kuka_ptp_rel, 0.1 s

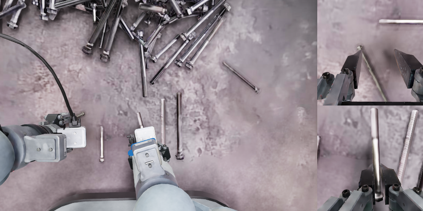R joints -64 65 -35 107 75 -34 71, 193 -13 78, 22 6 -97, 24 -97 -1, 10. L joints 54 -36 31 -106 10 38 40, 225 160 77, 1 -23 -97, -100 -3 -1, 45. Camera 304 5 702, -3 -9 -100, -1 -100 9

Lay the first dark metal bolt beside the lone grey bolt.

R: PTP_REL {A1 1.02, A2 0.11, A3 -1.17, A4 -0.24, A5 1.15, A6 1.18, A7 0.46}
R: GRIP(0.0)
L: PTP_REL {A1 0.64, A2 0.40, A3 -0.46, A4 0.08, A5 -0.63, A6 -0.11, A7 -0.57}
L: GRIP(45.4)
